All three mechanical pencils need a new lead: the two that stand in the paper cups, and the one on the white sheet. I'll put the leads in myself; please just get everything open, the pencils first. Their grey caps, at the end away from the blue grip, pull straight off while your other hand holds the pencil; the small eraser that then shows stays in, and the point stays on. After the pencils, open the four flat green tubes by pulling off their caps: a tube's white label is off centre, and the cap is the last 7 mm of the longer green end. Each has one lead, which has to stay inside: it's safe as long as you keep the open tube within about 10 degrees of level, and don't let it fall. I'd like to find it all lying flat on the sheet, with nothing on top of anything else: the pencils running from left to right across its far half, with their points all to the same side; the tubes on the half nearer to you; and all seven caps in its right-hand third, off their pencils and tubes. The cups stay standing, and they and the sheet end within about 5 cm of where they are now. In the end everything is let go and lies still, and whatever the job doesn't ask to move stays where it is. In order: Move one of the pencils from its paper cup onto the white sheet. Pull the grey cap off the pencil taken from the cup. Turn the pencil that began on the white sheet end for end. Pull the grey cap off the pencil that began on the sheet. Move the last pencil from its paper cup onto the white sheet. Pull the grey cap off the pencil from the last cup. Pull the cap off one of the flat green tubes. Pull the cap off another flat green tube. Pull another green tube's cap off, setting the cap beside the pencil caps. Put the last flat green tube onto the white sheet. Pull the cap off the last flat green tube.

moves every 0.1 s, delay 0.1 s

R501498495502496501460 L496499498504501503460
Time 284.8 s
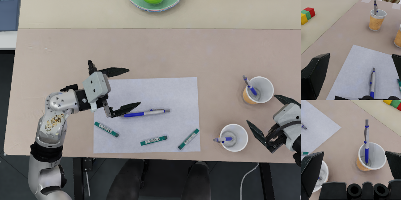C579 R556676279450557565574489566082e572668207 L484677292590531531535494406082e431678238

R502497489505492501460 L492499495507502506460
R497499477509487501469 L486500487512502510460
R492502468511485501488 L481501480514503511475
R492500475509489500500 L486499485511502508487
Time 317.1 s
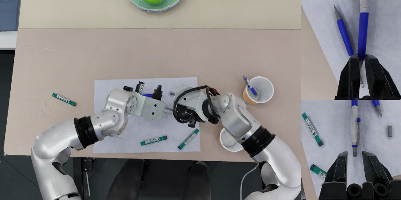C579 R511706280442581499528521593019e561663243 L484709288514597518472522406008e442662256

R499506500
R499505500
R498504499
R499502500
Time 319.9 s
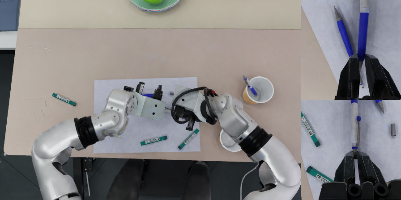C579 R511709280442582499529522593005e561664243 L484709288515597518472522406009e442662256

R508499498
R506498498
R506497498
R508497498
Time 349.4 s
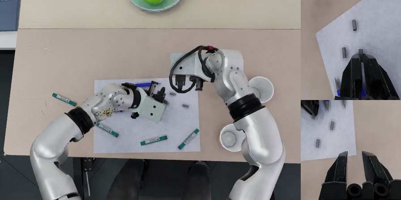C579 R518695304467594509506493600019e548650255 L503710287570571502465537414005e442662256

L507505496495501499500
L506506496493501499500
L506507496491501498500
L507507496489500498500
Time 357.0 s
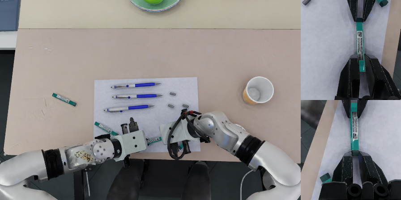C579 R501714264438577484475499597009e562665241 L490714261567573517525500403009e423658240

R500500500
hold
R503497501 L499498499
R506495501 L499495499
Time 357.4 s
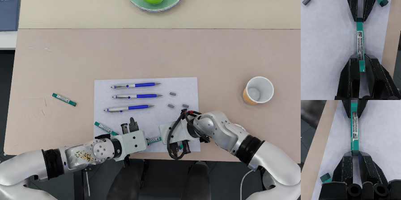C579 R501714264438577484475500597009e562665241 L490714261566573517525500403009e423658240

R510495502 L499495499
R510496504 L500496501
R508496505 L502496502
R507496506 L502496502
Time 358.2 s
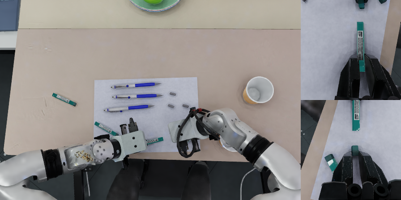C579 R508714265440578482473502596009e564664240 L489714260565574516525499403009e423658240

R503499507502498502492 L501498501
R502500507502498502492 L501498501
R500498505502498502492 L502498501
R499498503 L502498501
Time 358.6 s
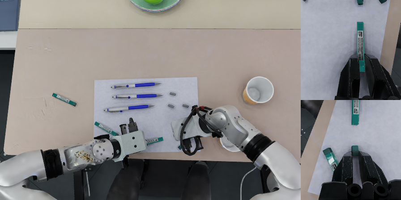C579 R509714266440577480471502596009e563664240 L489714260565574516525499403009e423658240

R499497503 L502498501
R498497503 L502498501
R499497502
R499497502
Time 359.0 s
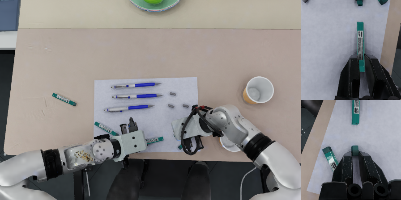C579 R509714266440577480470501596009e563664240 L489713260565574517525500403009e423658240

R499498502
hold
hold
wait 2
R500500500500500500514 L500500500500500499514
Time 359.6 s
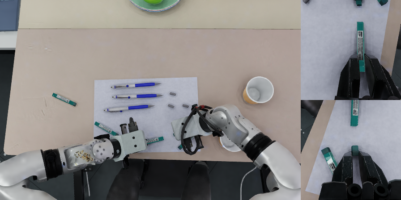C579 R509714266439577481470500595009e563664240 L489713260565574517525500403009e423658240

R500500500500500500511 L500500500500500499511
R500500500500500500508 L500500500500500500508
hold
hold
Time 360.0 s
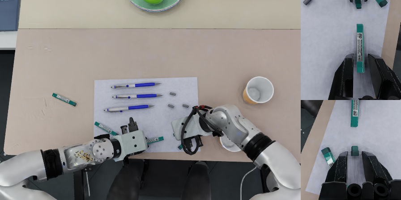C579 R509713266439577481470500595018e563664240 L489713260566573517525499403019e423658240

hold
R499491499 L499491499
R497483499 L497483498
R498475504500495500509 L507480497499495500505
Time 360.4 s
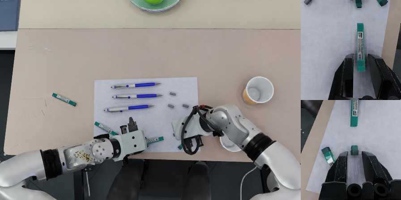C579 R509711267439577482471500596018e563663241 L489711261565574518525501403019e423657241

R499474510500490500509 L519482495498490500505
R505478517500485500506 L529487494498485501500
R508483519500483500500 L529491493497482501500
R507494513501483500500 L529495493497480502500
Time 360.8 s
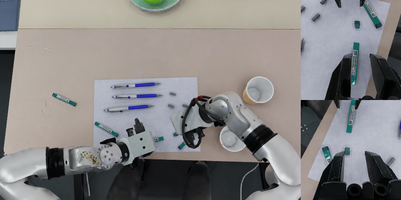C579 R509703271443577472455500590027e560661244 L498705259563573526538500408023e428658245

R504503506501485499500 L527496495498480502500
R502506501501491499500 L517498497498486502500
R502503501501496499500 L513500500499487502500
R502501501 L512502502500487502500
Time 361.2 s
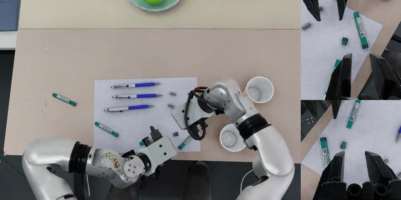C579 R510704273447577466445499583027e556662248 L505704258555575537555501417023e438665252

Re499492503 L517501498499488501500
Re499490504 L508503500499490502500
L505506500499489502500
R501502498 L503508500499489502500e514518497
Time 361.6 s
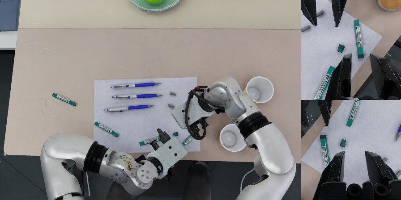C579 R510704273448578466444499583027e556660249 L511704257551575542563500423023e445669254

L504507499499491501500
L501506502500495501500
L500506503
L501507501
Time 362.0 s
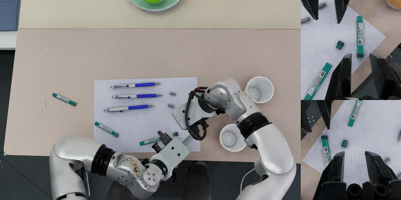C579 R511704272448578465444500583027e556660249 L511707257546576546570501429023e448673253

L501508500
Re499493503 L501506499
Re499494503 L501503499
L501501499
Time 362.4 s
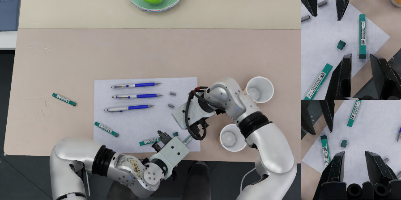C579 R510704273448578466444499583027e556659249 L511709258545576546571501429023e448674253

hold
hold
hold
hold
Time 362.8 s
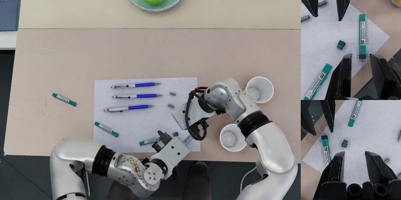C579 R511704272448578465444499583027e556658249 L511709257545576546570501429023e448674252

hold
hold
hold
hold
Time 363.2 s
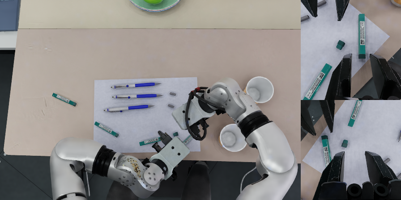C579 R511704272448578465444500583027e556658249 L511709257545576546570501429023e448675252

L501506498
L502511498
L502513498
L502512499
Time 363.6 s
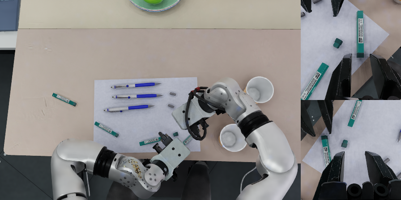C579 R511704272448578465444499583027e556658249 L512711257546576546570501429023e448676252

L501509500
L500506500
L499503500
hold
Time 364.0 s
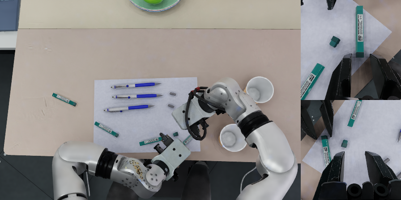C579 R511704272448578465444499583027e556658249 L512714256546576546570501429023e449677251

hold
hold
hold
L500501500499500500476
L500500500499500500476
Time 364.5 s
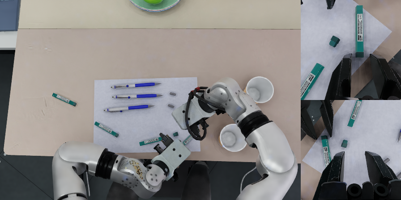C579 R511704272448578465444499583027e556658249 L513714256547576546570500428012e449677251

L499501500499500501488
L499500500500500501492
L499500500500500501492
L499500500500500501492
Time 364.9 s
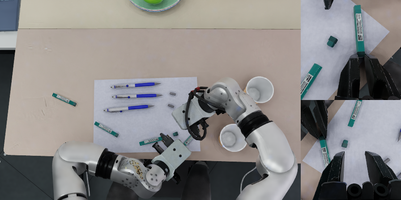C579 R511704272448578465444499583027e556658249 L513714256546576545570500428009e449677251

L500500501
hold
R499500499500499500500 L498495501
R499500497500497500500 L497489501
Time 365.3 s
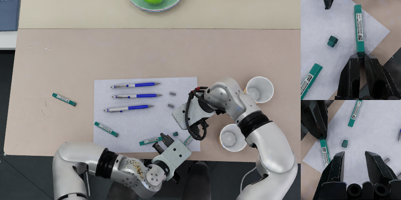C579 R511704272448578465444499583027e556658249 L513714256546577545570501428009e448677251

R500500496500497500500e498494503 L487485504499502500492
R500500496499497500500e498494503 L483483506498504500492
R500502496 L480486506498505500492
R499503497 L487488502498506499492e481487497
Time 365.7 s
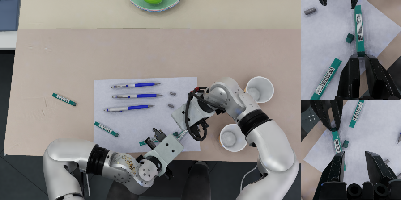C579 R511704272449578464442499581027e556656250 L506710259544578544568502427009e443672252

R499502498499499500500 L489490502499505499492e484490495
R499501498 L493491502499504499492
R499501498 L494495501499504500492
L495498501499505500492
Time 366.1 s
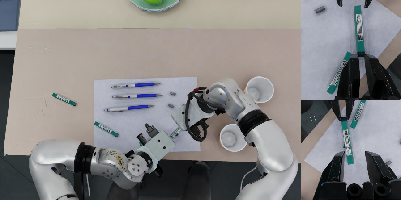C579 R510704271449578463441500581027e555657250 L502708260545579541565502424009e438668251

L495500502499505500492
L495501503499505500492
Re498495502 L495501505500505500492
Re498494502 L496500505500503500492
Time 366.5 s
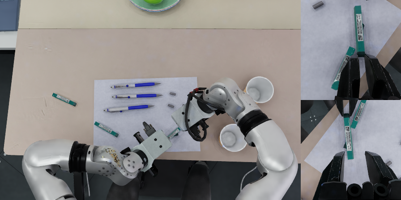C579 R510704271449578463441500581027e555656250 L499709260547581535560500420009e435666250

L499498504
L501497503
L501497503
L501498503
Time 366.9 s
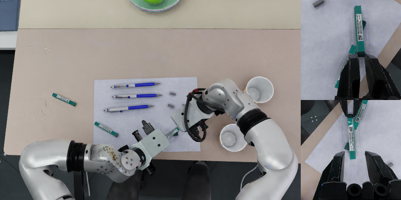C579 R510704271449577462441500580027e555655250 L499709260547582534559499419009e434665250

L501497503
L501498503
L500498502
hold
hold
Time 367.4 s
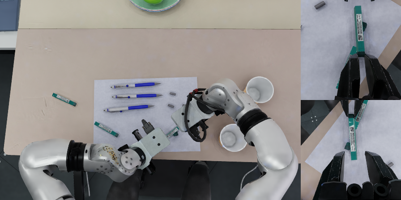C579 R510704271449577462441500581027e555655250 L499709261547581534559500420009e434665250

hold
hold
R499506499501497501500
R497513498501495502500
R496517496500495501500
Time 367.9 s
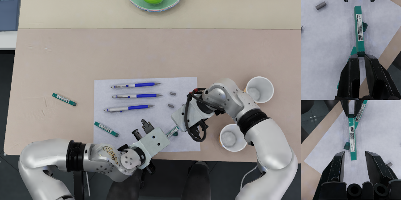C579 R510705271449577462440499580027e555656251 L499709261547581535559500419008e434664250

R497516496500496501500
R499512497
R499509497
R500506497500499499494
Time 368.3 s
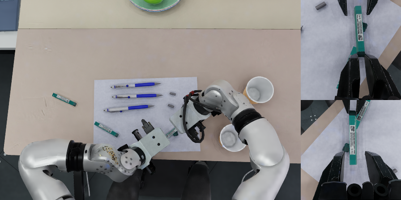C579 R509709270449576461437497577027e552659251 L499709261547581535559500419008e434664250

R500504497499499499494
R500504497
R500503497
R501503497
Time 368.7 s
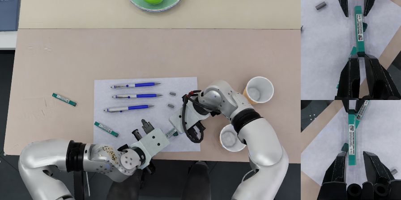C579 R508710270449577461437497577022e552660252 L499709261547581535559500419008e434664250

R501502497
R501501498500500499478
R500501499500500499478
R500501500500500500490
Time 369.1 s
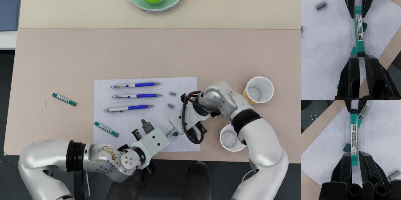C579 R509710269450577460436498577010e552660251 L499709261547581534559500419008e434664250

R500500501500500500492
R500500500500500500492
R500500500500500500492
hold
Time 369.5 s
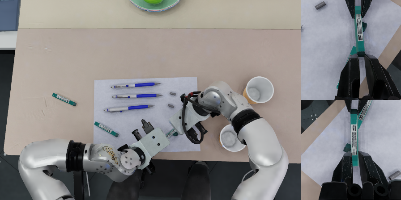C579 R508710269450577460436498577009e552660251 L499709261547581534559499419008e434664250

hold
L499500498
L496500496
L493499494
L492499492
L492500493
L493500493
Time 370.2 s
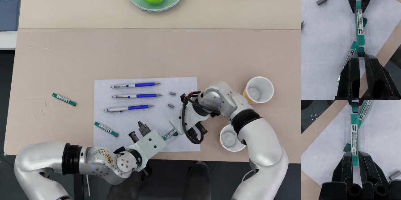C579 R508710269450577460436498577009e552660251 L497708259548581535559500420008e432664248

R501499503501503499492 L500498495501499499492
R502498507502506498492 L507496495502498498492
R504500510502508497492 L515501498502497498492
R503501511502507497492 L517506500501497498492
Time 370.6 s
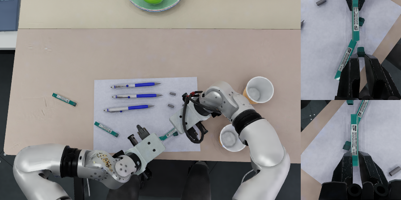C579 R509711271449578464440499580009e553659251 L498707258549578538561500421008e433666248

R504502510502506497492 L516510502501496499492
R504501510502505498492 L511509504501496500492
R503501509502504498492 L509508503
R503500508502504499492 L505507502500498501492
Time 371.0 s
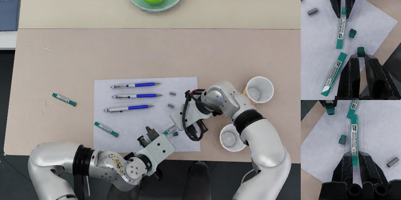C579 R510711273449580467445500583009e553659251 L504708258550577540563499422008e437670250

R501501505502504499492 L503508500501498501492
R501502504502504498492 L502509500501498500492
R501504503502504498492 L502510500501498499492
R501504502502504498492 L502510500
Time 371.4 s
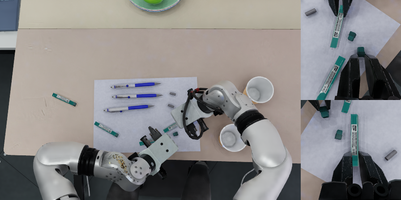C579 R511712274449581470449499586009e554659251 L505710259549576543565500424008e439672250

R501502502502503499492 L502508499
L501506498e502508496
L500504498e501506496
L500502498
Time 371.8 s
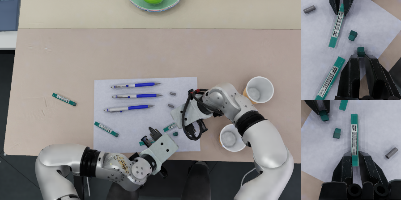C579 R511713275449582473451499587009e554658250 L506713259549576543566500425008e439674248

hold
hold
L500501498
hold
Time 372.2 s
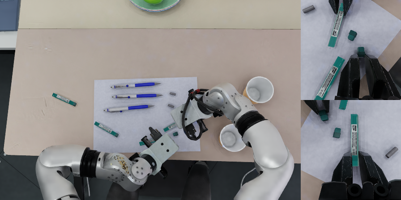C579 R511713275449582473452499587009e554658250 L506713259549576543566501425008e439675248

hold
hold
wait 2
R500500501500500500514 L501500500500499500514
R500500500500500500511 L501500500501499500511
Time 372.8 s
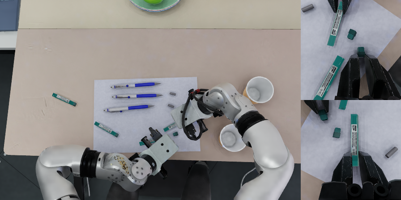C579 R511713275449582473452498587010e554658250 L506713259549576543566501425009e439675248

R500500500500500500508 L500500500500499500508
hold
hold
hold
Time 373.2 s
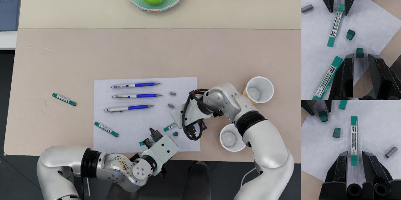C579 R511713275449582473452498587019e554658250 L506713259549576543566500425019e439675248

L498492499
L497483498
R501491501 L488479505502505500509
R502483502 L479480513504510499509
R491481497499506501505 L471484520507515500506
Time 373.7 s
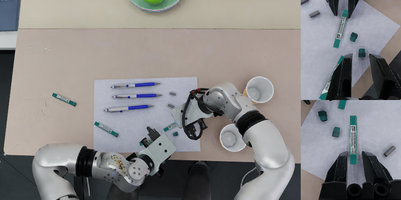C579 R512711276450583474451498587019e555657250 L501708261549575543564502423026e435669247

R478484492499511502505 L473484520508519499500
R468488488499517503500 L472486521509521500500
R466492486498520502500 L471487522508522501500
R466495486498522502500 L470488523507522502500
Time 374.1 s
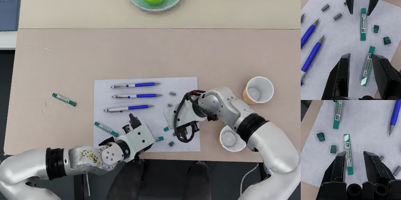C579 R505706274446582482464497593023e557653249 L492704267558573537548506412028e425659242

R467495487498523502500 L469487524506521502500
R467495487499523503500 L467488524502521502500
R466495487499522503500 L465489524500520503500
R465495486499522503500 L463491524497519504500
